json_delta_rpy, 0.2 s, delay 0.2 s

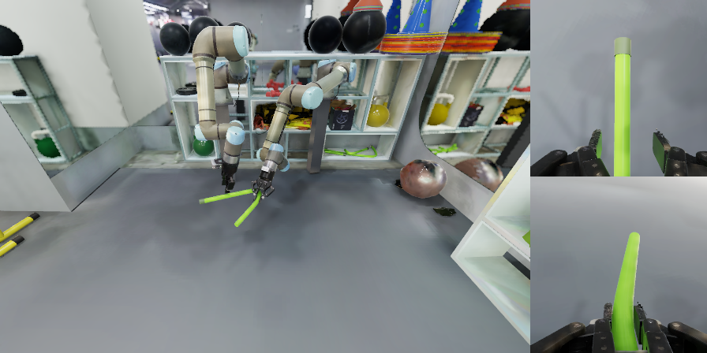R -665 226 266, -63 47 -62, 50 85 15, 25. L -631 382 343, 12 24 -96, 96 22 17, 57. Camera -1538 341 971, 83 -15 -54, -18 -98 -1

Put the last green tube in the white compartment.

{"right": {"position": {"x": -6.4, "y": -11.5, "z": 0.3}, "rotation": {"roll": 0.1, "pitch": 0.0, "yaw": 1.4}, "grip": 0.00}, "left": {"position": {"x": 0.3, "y": -0.4, "z": -0.2}, "grip": 0.64}}
